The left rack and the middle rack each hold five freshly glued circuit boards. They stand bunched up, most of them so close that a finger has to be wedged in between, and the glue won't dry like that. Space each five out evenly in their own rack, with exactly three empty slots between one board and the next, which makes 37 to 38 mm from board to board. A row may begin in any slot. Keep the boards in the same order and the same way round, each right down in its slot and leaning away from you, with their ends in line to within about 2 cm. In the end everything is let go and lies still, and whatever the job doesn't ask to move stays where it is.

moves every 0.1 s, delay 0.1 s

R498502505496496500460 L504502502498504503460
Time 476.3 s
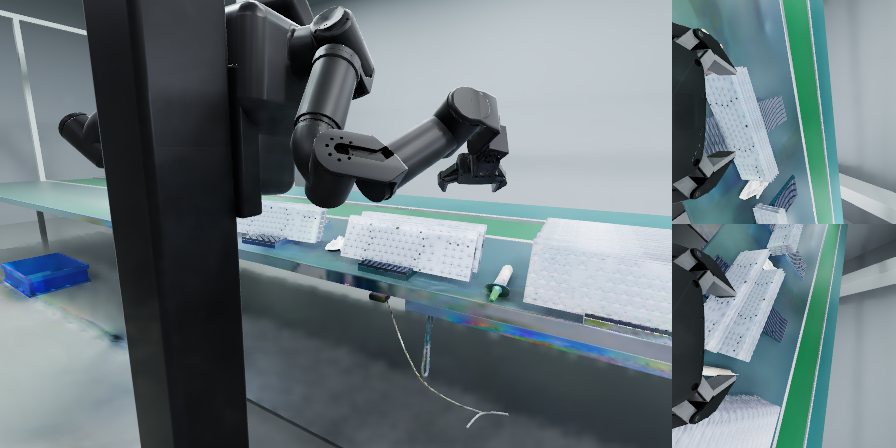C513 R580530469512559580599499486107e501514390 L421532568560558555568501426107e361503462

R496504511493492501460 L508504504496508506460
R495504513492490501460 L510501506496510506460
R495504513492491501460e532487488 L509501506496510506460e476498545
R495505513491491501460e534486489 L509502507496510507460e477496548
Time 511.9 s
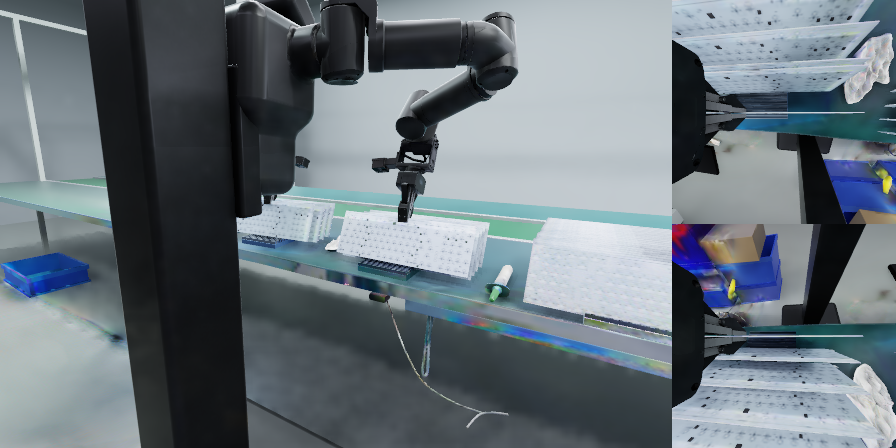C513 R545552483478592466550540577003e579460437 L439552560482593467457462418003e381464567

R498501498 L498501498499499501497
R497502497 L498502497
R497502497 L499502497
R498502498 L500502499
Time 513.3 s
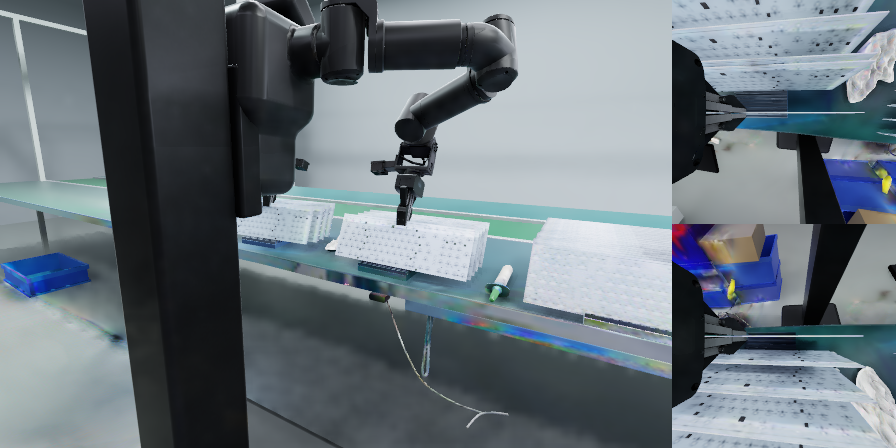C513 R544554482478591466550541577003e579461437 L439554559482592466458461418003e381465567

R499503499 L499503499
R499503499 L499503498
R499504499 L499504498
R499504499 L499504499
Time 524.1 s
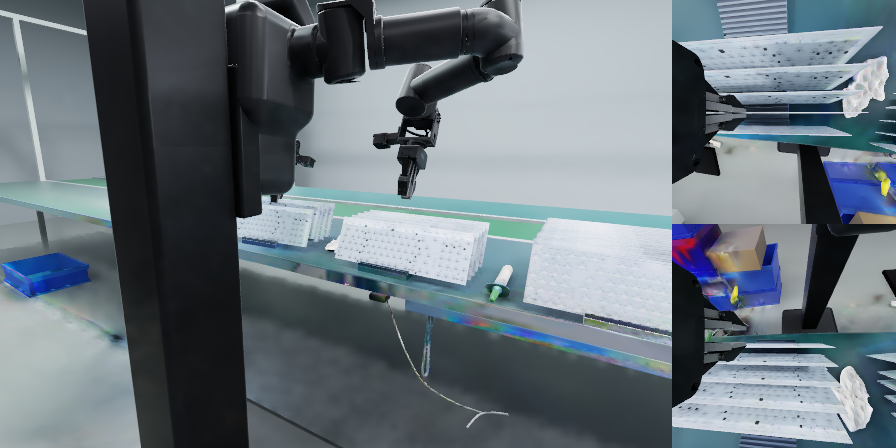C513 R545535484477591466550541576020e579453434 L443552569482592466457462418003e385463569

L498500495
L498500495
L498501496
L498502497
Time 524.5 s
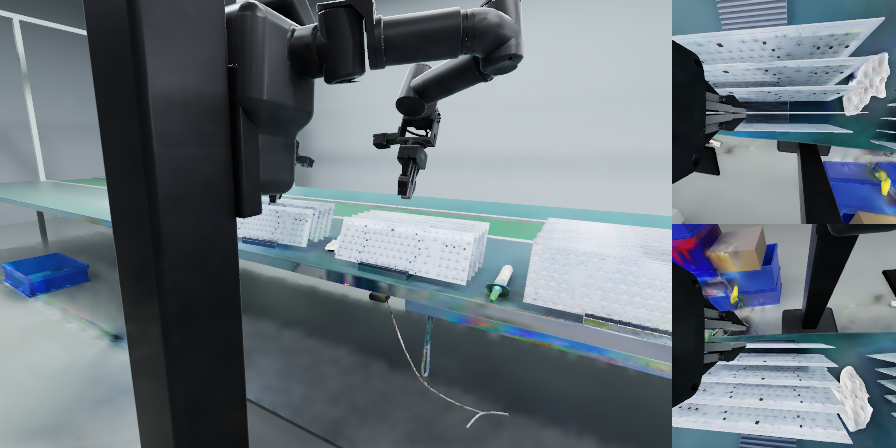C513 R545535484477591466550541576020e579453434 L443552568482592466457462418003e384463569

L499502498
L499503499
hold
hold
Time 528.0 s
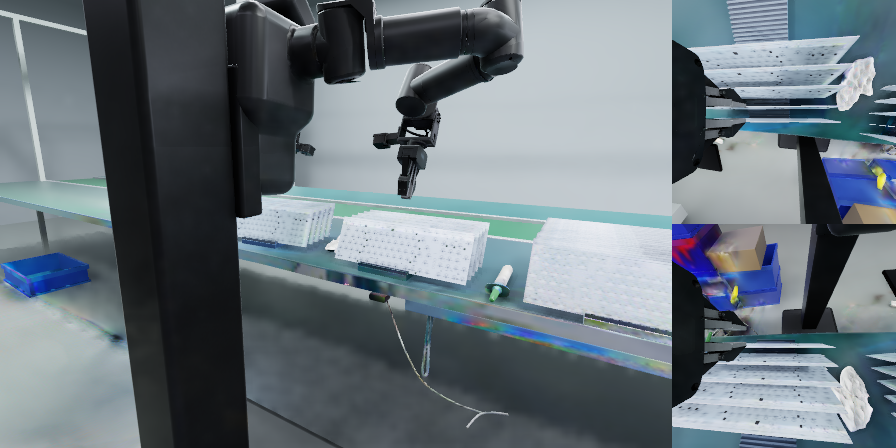C513 R545535484477591466550541576020e579453434 L443540569481592465458461418019e383458569

L500484502
L500489502
L500495502e496502499
L500498501e497504499
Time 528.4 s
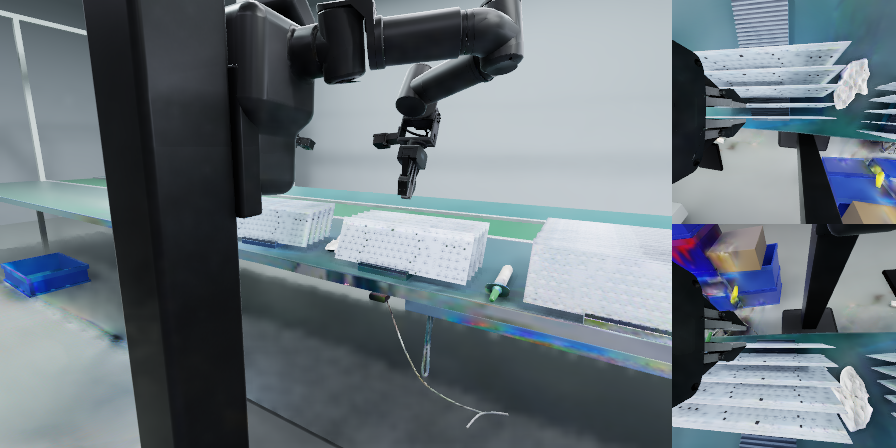C513 R545535484477591466550541576020e579453434 L443536569482592466458461418019e383456568

hold
hold
hold
hold
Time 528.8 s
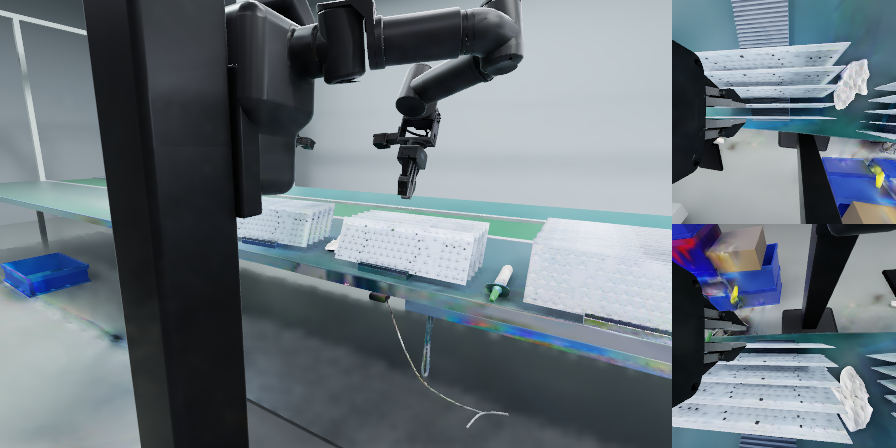C513 R545535484477591466550541576020e579453434 L443536569482592466458461418019e382457568

hold
hold
hold
hold
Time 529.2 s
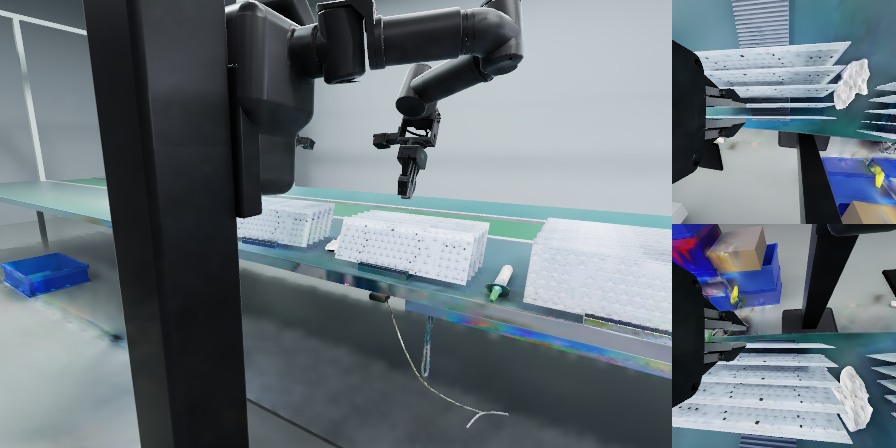C513 R545535484477591466550541576020e579453434 L443536569482592466458461418019e382457568

hold
hold
hold
hold
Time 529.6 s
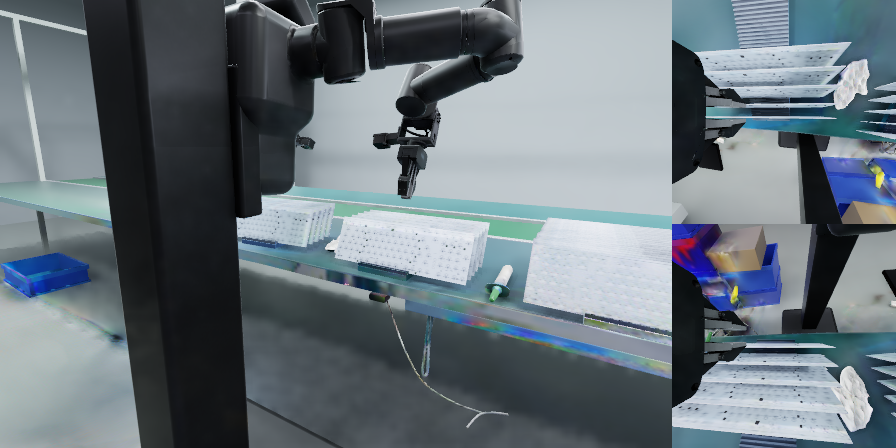C513 R545535484477591466550541576020e579453434 L443535569482592466458461418019e382457568

hold
hold
hold
hold
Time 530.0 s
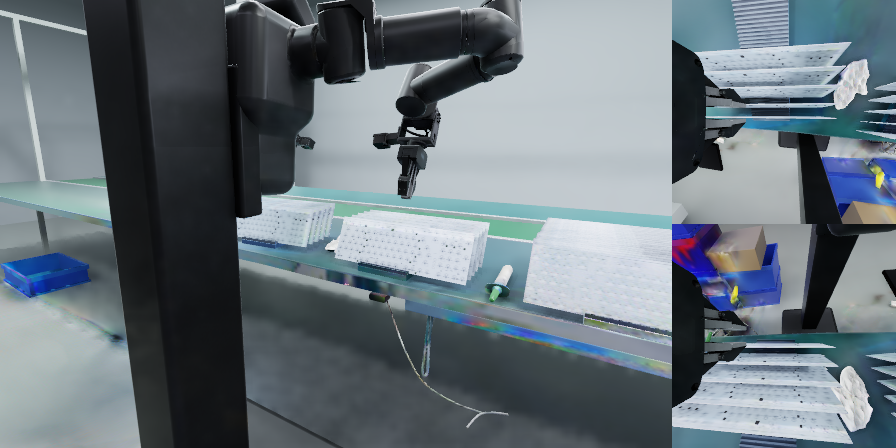C513 R545535484477591466550541576020e579453434 L443535569482592466458461418019e382457568

done
